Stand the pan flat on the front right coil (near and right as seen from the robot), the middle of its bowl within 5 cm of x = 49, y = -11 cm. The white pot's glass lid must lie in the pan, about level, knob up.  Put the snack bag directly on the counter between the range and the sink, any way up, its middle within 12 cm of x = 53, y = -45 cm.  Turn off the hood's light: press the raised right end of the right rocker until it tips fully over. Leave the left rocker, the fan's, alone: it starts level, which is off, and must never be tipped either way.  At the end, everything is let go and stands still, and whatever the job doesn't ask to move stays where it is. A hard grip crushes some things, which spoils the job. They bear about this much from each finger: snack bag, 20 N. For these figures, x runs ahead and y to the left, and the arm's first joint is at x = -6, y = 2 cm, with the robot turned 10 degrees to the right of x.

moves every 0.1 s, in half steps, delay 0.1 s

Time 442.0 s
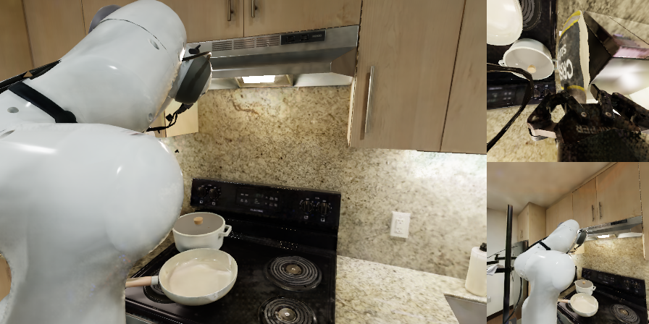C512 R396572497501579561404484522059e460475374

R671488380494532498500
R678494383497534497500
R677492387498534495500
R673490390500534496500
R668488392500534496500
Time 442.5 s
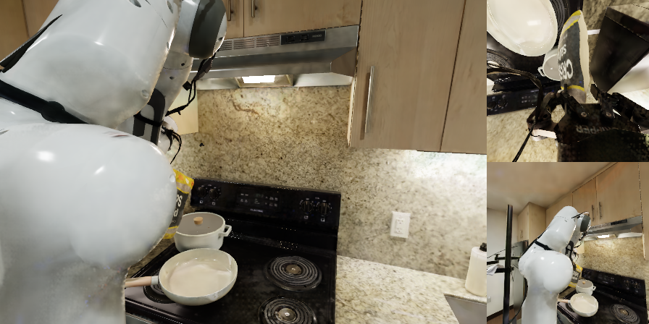C512 R428572483513581557411484543059e467459361

R665488393500534496500
R663490394500532496500
R660490395500532496500
R658492396500532496500
R657494398500532496500
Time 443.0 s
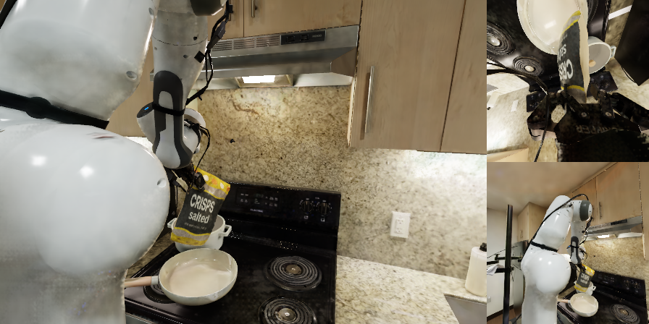C512 R462571469527581552425484564059e469450349

R654496399500530496500
R653496401500530496500
R653498403499530497500
R650498404499530497500
R648500408499530497500
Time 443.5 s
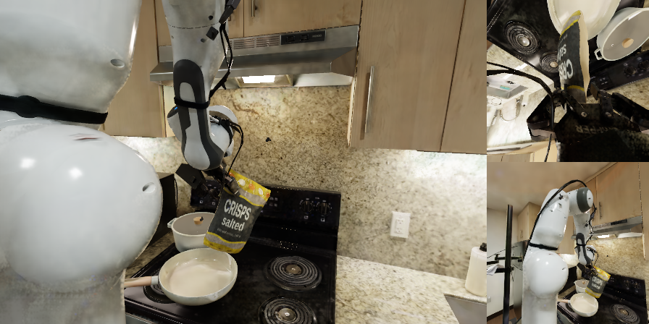C512 R495570454540580544442485580059e472445341

R646500409499530497500
R645502411498530499500
R644502413498530499500
R644504414496530498500
R644506419496530500500
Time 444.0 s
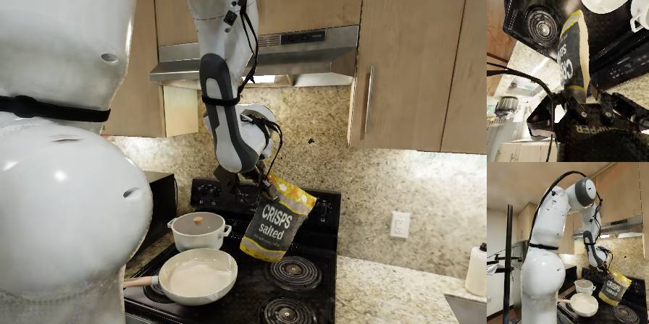C512 R527569439550580534462485591059e476444336

R643506425497530501500
R646506430497530501500
R649512434496528500500
R650518436495528502500
R653524438493528501500
